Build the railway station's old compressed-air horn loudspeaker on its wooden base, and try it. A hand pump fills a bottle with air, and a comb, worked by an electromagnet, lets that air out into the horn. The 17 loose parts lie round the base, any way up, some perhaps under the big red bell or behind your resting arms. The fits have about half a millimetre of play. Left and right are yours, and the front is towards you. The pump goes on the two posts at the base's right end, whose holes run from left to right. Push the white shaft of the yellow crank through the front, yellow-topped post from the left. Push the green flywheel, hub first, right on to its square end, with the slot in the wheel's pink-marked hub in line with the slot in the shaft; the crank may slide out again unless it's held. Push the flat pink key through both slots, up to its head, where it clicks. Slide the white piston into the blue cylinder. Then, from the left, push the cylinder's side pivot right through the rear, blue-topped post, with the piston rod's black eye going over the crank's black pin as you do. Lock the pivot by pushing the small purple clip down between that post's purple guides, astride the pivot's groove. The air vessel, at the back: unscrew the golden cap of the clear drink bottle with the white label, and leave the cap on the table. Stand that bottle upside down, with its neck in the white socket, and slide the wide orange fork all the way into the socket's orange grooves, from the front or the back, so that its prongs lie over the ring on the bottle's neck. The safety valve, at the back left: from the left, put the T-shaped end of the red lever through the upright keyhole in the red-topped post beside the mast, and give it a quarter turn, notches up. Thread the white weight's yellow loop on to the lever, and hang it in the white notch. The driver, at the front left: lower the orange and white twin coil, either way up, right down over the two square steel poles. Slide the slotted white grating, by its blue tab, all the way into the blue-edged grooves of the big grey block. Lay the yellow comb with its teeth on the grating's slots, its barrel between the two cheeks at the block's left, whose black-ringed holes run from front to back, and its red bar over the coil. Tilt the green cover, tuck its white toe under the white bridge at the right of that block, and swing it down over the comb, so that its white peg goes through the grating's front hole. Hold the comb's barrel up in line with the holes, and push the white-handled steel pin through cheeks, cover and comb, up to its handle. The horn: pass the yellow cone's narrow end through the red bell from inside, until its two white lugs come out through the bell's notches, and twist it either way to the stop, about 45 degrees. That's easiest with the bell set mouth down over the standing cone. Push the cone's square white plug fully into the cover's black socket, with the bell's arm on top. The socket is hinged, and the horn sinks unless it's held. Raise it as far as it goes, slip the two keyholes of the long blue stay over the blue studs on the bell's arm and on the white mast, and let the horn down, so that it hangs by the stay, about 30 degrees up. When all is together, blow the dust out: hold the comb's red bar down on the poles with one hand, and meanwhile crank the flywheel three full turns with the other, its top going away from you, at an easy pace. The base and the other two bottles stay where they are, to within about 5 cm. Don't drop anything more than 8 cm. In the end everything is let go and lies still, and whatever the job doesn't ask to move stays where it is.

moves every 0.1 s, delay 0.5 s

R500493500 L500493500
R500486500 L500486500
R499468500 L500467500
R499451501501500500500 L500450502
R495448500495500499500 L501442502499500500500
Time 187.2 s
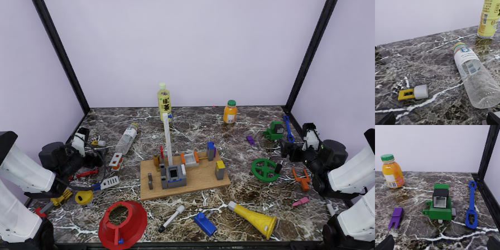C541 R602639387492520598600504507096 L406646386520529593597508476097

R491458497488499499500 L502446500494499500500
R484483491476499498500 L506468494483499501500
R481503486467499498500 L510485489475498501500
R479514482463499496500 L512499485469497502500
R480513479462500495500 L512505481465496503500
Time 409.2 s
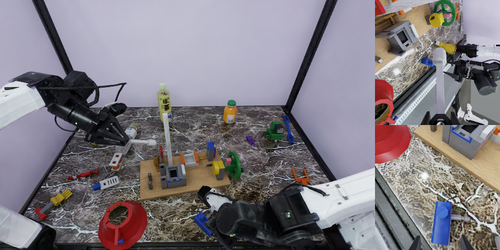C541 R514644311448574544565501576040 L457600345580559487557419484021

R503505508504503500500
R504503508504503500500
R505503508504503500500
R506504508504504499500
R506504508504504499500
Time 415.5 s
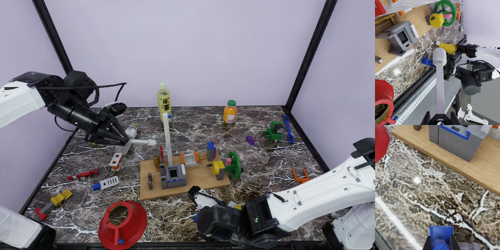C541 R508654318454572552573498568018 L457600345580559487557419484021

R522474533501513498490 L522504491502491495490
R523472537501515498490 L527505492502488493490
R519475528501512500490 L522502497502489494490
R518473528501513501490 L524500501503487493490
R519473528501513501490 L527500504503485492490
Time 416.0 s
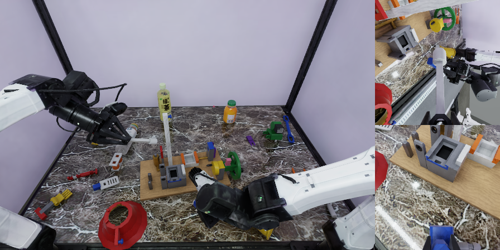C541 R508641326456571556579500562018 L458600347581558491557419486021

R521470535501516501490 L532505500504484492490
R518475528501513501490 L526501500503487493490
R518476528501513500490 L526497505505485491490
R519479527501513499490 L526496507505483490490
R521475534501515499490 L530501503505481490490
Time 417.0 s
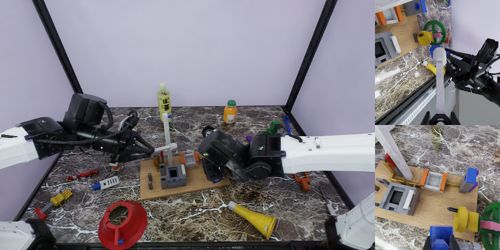C541 R517624350474570567593500536018 L476606340586549513550413496021

R518483526500513498490 L523499506505482490490
R518484526500513497490 L524499508505480489490
R520482530500515498490 L527500505505479488490
R520483528500514498490 L534502501505478487490
R519486521500512498490 L535500503506474485490
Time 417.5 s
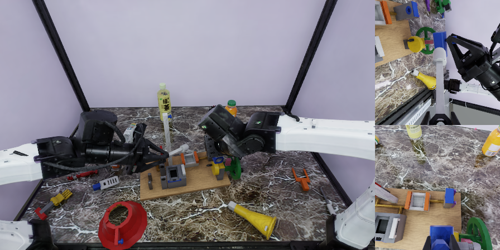C541 R521616363484569571598501521018 L487608337587542526544410499021

R515492511499509497490 L525495506506477486490
R512498504499506497490 L526492506506476484490
R510501500499504497490 L527485507506474481490
R509502498499503497490 L523482507506477482490
R508501499500503498490 L528484501506477482490
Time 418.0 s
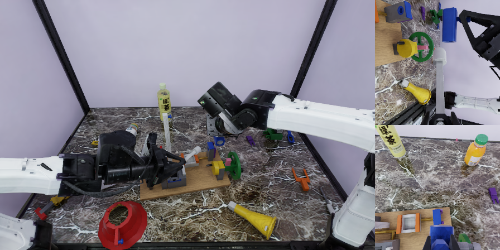C541 R524609375494568573600502507018 L499612335584535542538407502021

R508500499500503498490 L527482502506475481490
R507500499500503498490 L522480503505478482490
R506500499500503499490 L522487499504479484490
R505500500 L516489499504480485490
R503499500 L518488500504480485490
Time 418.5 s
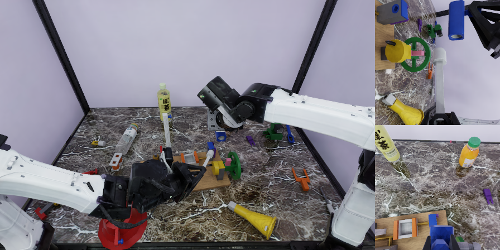C541 R526607377497569573600501503018 L512618334576526560530405503021

L516492500503482487490
L510494502502484489490
L507492504502486491490
L502492502502490493490
L498494502501493496490
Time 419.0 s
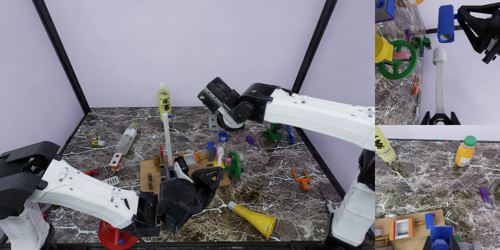C541 R528608377500569573600499500018 L524617334564511576515401502021

L496496503501496498490
L497496504501497498490
L499497506
L499498506
L499499508
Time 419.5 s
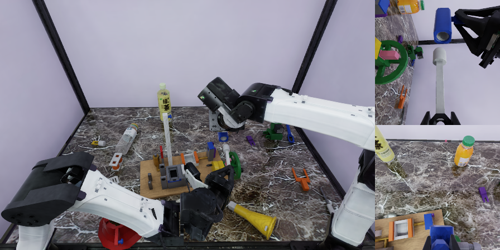C541 R528608377501569573600499500018 L530616336552503585504400501021

L498498507
L498498505
L499498502
hold
hold
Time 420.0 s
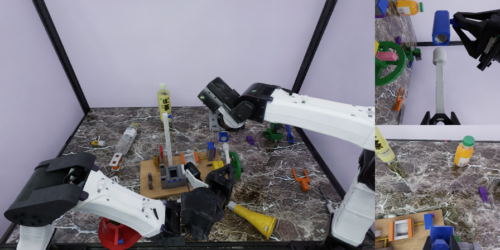C541 R528608377501569573600499500018 L530616337552502586503400501021

L499499503
L500498505501498500490
L500499507
L501499508
L500499508501498500490
L500499508501498500490
L500499505
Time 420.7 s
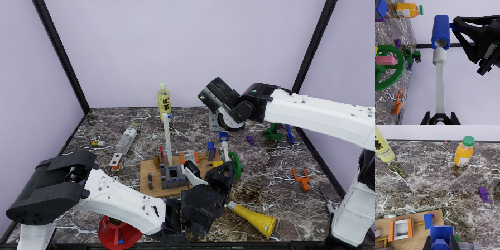C541 R528608377501569573600499500018 L530616338551502586502400501021

L500500503
hold
hold
hold
L500500502
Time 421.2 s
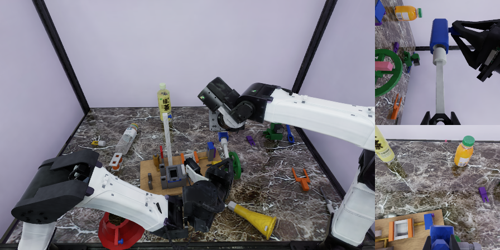C541 R528608377501569573600499500018 L530615341549501587502400500021

L501500503500499500490
L501500505
L501500505500498499490
L501501505
L501502505
L500501503
L499501502
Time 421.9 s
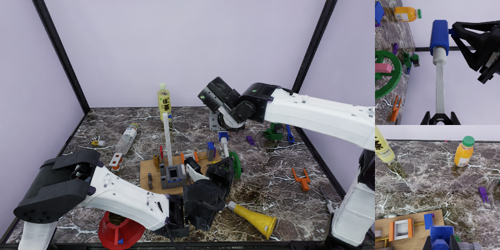C541 R528607377501569573600499500018 L530615342548501588502400500021

L499500502
hold
hold
hold
hold
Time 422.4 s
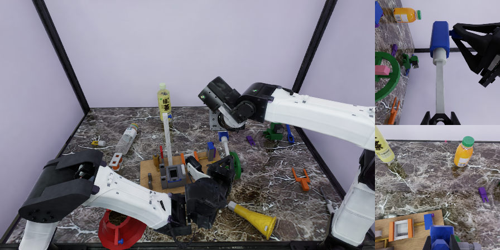C541 R528607377501569573600499500018 L531615343547500588501400500021

L500501502
L499501504
L499501509501500501490
L499501512501501502490
L499501516502501502490
L499501517502502502490
L499501518502502502490
R500502498 L498502520502502502490
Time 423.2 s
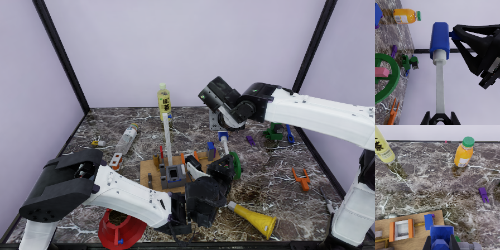C541 R528607377500568573600500500018 L531615344547500588501400500021

R499503497 L498502518
R497504495498498499490 L497502519
R495504494497497500490 L495502520501500501490
R495504494497497500490 L495503523
R495505494497497500490 L494503522
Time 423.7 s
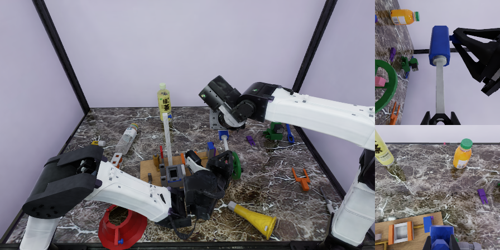C541 R529607378502567574600500498018 L531615348549500587503400498021

R494505493497497501490 L494503524
R492505492496497501490 L493503525
R492505492496497501490 L492503525
R491506491496496501490 L492503526500497501490
R490506491496496501490 L492503525500497501490
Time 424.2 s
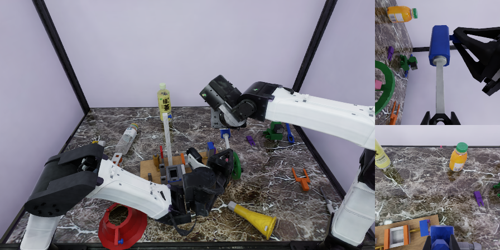C541 R530606379504566575600498496018 L532615350551499586503400497021

R490506490496496501490 L491503525500497501490
R489506490496496501490 L491503524500496501490
R489506490495496501490 L491503524500496501490
R489506490495495502490 L491503524500496501490
R489506489495495502490 L491503524500496501490
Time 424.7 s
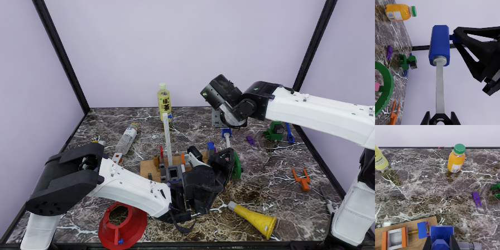C541 R531606380505565576600498495018 L532615350553499585503400496021

R489506489495495502490 L491503524500496501490
R489506489495495502490 L491503524500496501490
R489507489495495501490 L491503523500496501490
R489506489495495501490 L491503524500496501490
R489507489495495501490 L491503523500496501490
R489506489495495502490 L491503524500496501490
R489506489495495501490 L491503524500496501490
R489507489495495501490 L500500500500500500490
R489506489495495501490
R489506489495495502490
R489506489495495502490 L499500502
R489506490496496502490 L499500503
R490505491496496502490 L499500503
R490505491496496502490 L499500504
R490505492496496502490 L499500505
R490505492496496502490 L499500507502500499490
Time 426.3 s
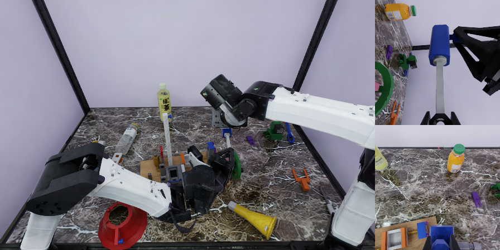C541 R531606380505565575600497495018 L533615350553499585504400496021

R490505492496496502490 L498501509503499498490
R490505492496496502490 L498501512504499498490
R490503494497497503490 L498500513504500497490
R497498503501501503490 L502496508503502498490
R501497506502502502490 L504495503502503498490
R501497506502502502490 L504495504502503499490
R501497506502502502490 L504495504502503499490
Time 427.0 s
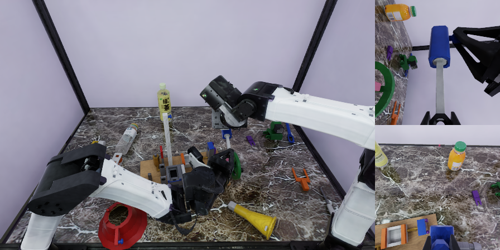C541 R530607378504568573600496498018 L532616351552498586504400495021

R501498506 L504495503502504499490
R501498505 L505495502501504499490
R502499503 L505496500501504499490
R502499503 L505496498501504499490
R501499502 L505496497501503499490
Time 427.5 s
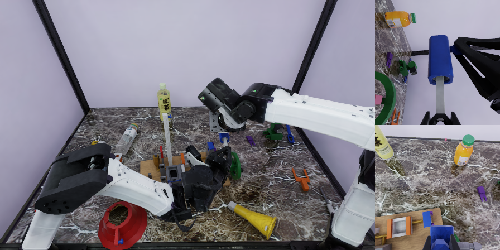C541 R528608376501569572600498501018 L531616354549496587503400493021

R501499502 L505496496501503499490
L504496496501503499490
L504496496501503499490
L504497496
L504497496
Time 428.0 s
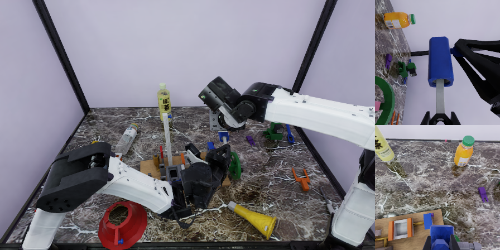C541 R528607377501569572600499500018 L531616356550495587503400493021

L503497495
L503497496
L502497497
L501497499499501499490
L500497502
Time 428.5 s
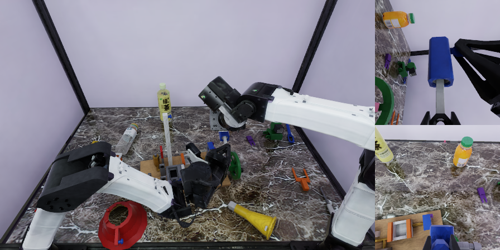C541 R529607377501568573600499499018 L531616356551495586503400492021

L498498504498499499490
L498498506497499499490
L498498505496498500490
L497498506496498500490
L497498506496498500490
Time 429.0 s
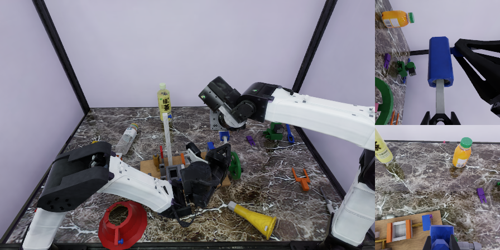C541 R529607377502568573600498499017 L531616356551495586503400492021

R497501499 L496499505497498500490
R498501499 L496499505497498500490
R498501499 L496499504497498501490
R498501499 L496499504497498501490
R498501499 L496499504497498501490
R498501499 L495500504497498501490
R498500499 L496500502
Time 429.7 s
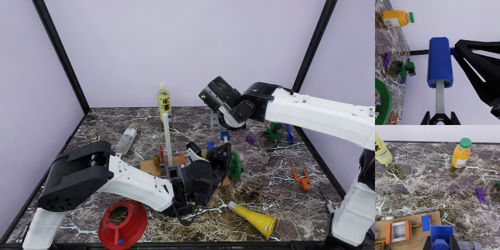C541 R529607378502568573600498499017 L532616357551495586503400493021

L496500501
L497500501
L497501501
L497501501
L497500501
L497501501
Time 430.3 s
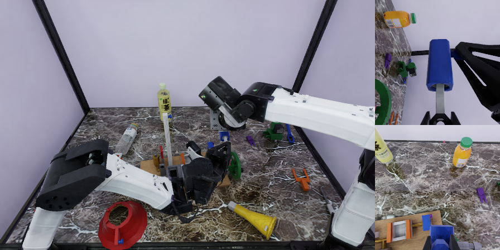C541 R529607377502568573600499499017 L531615358550498586503400495021

L497501501
L497501501
L498501501
L498500501
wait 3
L499501500500500500514
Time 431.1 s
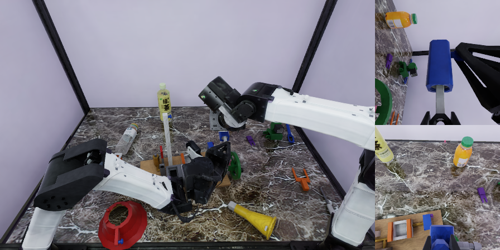C541 R529607377501569573600499500017 L531615358550498587503400496021

L499501500500500500514
L499501500500500500512
R508501503500502497490 L498501501
R511501504500503497490 L498501501
R510501503500503497490 L498501501
R509501502500502497490 L498501501
R509501502500502497490 L498500501
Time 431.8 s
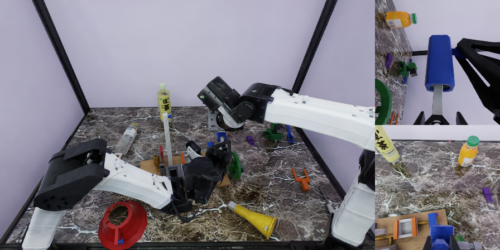C541 R526607376497569573600502502017 L531615358550498586503400496033

R508501502500502497490 L498500497
R507500502500502497490 L497499492
R504500501 L495499488
R502499501 L493498485
L493497484
L494496484
L495497485
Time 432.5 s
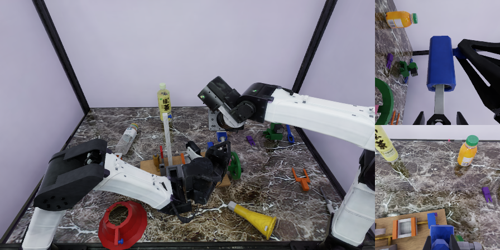C541 R527607377499569572600501501017 L531616358551499586504400496034

L495498487
L495498488
L495499488
L496499490
L497498493
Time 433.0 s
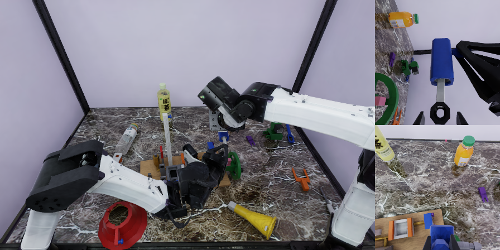C541 R528607377501569572600499500017 L529616354551499586504400496034

L499498495
L499499496
L500499496
L500500496
L500500496
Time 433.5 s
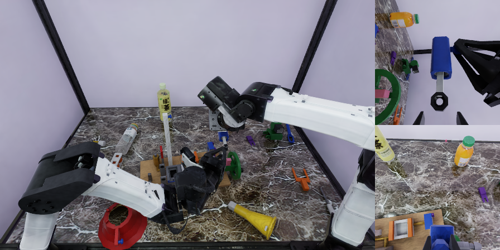C541 R528607377501569572600499500017 L527616351551498586503400496034

L500500497
hold
hold
hold
hold
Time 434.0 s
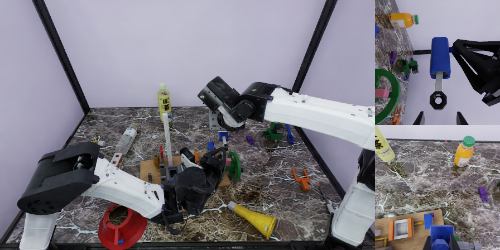C541 R528607377501569572600499500017 L527616351550498587503400496034

L498503499501502502500
L496505498501502505500
L491513495502504511500
L488518493503506516500
L485525490504508521500
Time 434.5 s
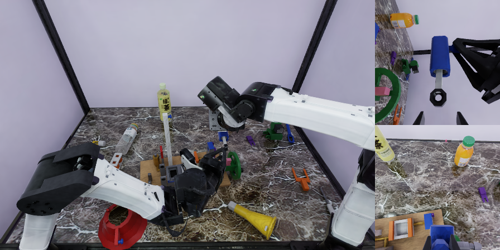C541 R528607377501569572600499500017 L527616350550498587503400496034

L486530488504509525500
L486533488504510527500
L486536487504510529500
R491499501500498500490 L486538486504511530500
R483498503500496500490 L485539486504511530500
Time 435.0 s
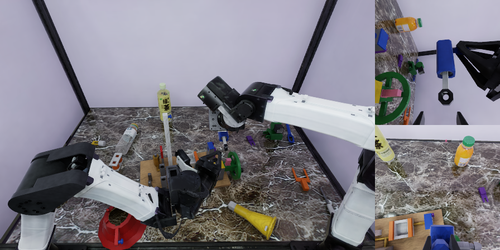C541 R528607377501569572600499500017 L522619349551501586512401494034

R469503505500493500490 L486538486504511529500
R460509505499490499490 L486537487504510528500
R462512503499490499490 L490531489503508523500
R461521500499489500490 L490529489503508522500
R464528498499489501490 L490529489502507521500
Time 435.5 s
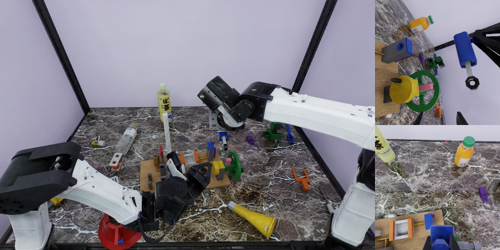C541 R527607377500569573600499500017 L514628345556512582539409487034

R465532499499490502490 L488530489502507521500
R467539499499490501490 L489528490502507520500
R471541498498491500490 L490526491501506518500
R475537496498491500490 L491523493501505516500
R478529496499492501490 L493520493500505514500
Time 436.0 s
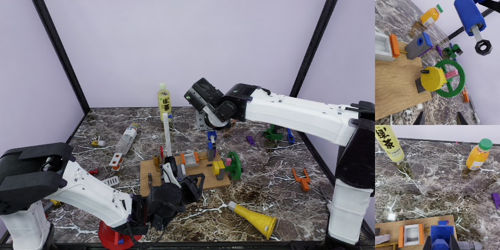C541 R517611381498569573600498505017 L509637341559524578560423478034

R480523495499493501490 L494519494500504512500
R483519494499493501490 L495517495500503510500
R485518494499493500490 L496516495500503509500
R487518493499494500490 L496515496499503508500
R487518493498494500490 L496515496499502508500
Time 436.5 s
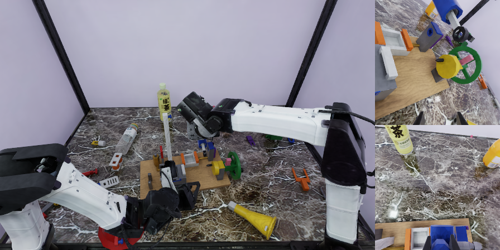C541 R510622383493569572599498511017 L505643339558532575571435472034

R487519492498494499490 L496514496499502507500
R487519492498494499490 L496513496499502507500
R489518491498494499490 L496513496499502506500
R490515491498494499490 L497512497499502506500
R492512491498495499490 L497511497499502505500
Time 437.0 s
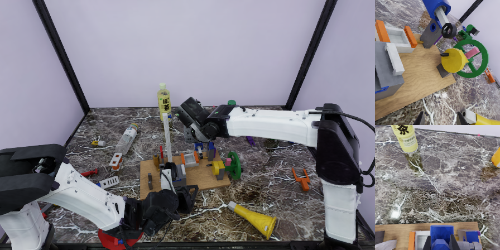C541 R506627384491568573599500513017 L503645338557535574575441470034

R492511491498495499490 L498510497499501504500
R493510491498495499490 L498509498499501504500
R493510491498495499490 L499509498499501503500
R494509492498495499490 L499508498499501503500
R496506495499497499490 L499507499
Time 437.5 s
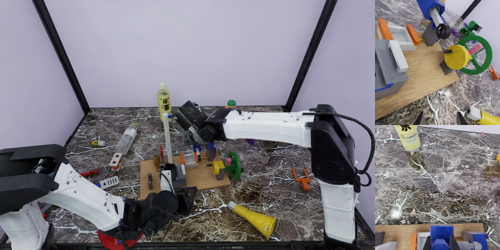C541 R505629384490568573599500514017 L503646337557537574577444469034

R498503498 L499507499
L499506499
L499504500
L500504500
L500503500
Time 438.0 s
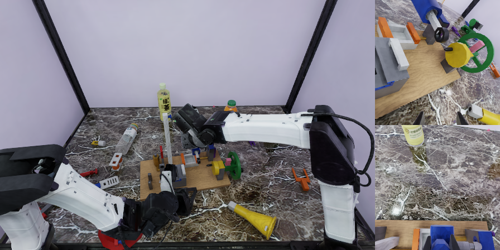C541 R503631382488569571598499517017 L502647337557538573577445468034

L500503500
L500503500
L500503500
hold
hold
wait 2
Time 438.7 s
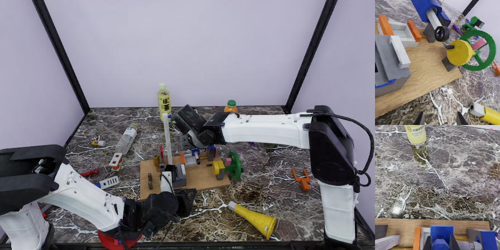C541 R503632382487569571598499518017 L502648337557539573578446468034

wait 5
R501501500
R501503500499500500490
R501507501498501500490
R502510503
R501514503497502500490
R501514502497502501490
R499511501498502502490
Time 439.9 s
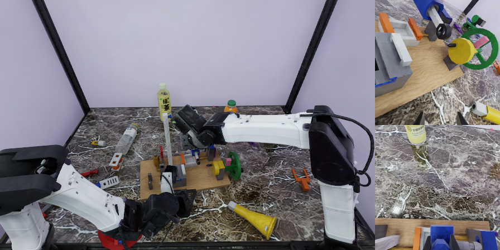C541 R503632382487569571598499518017 L502649337556539573578446468034

R499508502498501502490
R498507502498501503490
R498507502498501503490
R498507502498501503490
R498506502498501503490
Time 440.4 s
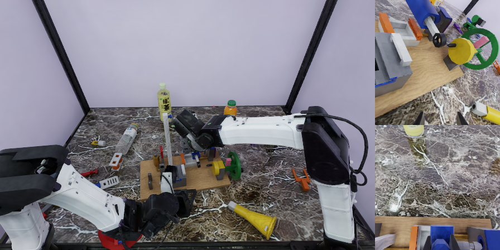C541 R503637382490571569598497518017 L502649337556539573578446468034

R498504502499501503490
R498502502499501503490
R499500502499501503490
R499499502499501503490
R498499502499501503490
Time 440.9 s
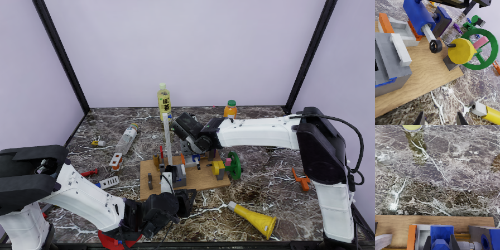C541 R503640381491572568598496517017 L502649337557539573578446468034

R498499502499501503490
R499499502
R499499502
R499498503
R500498503
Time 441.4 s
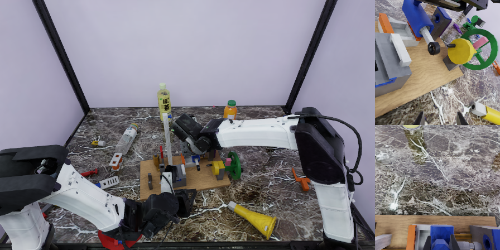C541 R503641381491572568599497517017 L502649337557539573578446468034

R501498503
R500498502
R499498501
R499498500
R499498500
